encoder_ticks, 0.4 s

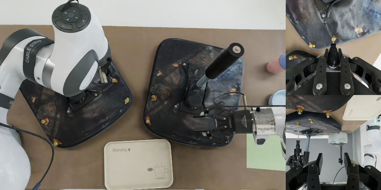R joints -7 -9 5 -134 67 100 56, 449 -181 238, -7 91 -42, -100 -7 1, 45. L joints -21 26 -8 -73 3 98 -131, 638 142 224, -1 0 -100, 96 27 -1, 26. Camera 450 15 874, 15 -1 -99, 1 -100 1
1974,1946,2103,521,2816,3183,2686,45,1808,2343,1960,1223,2084,3163,558,26

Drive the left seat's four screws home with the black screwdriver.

1974,1946,2103,521,2816,3183,2686,45,1806,2353,1957,1237,2086,3160,554,0
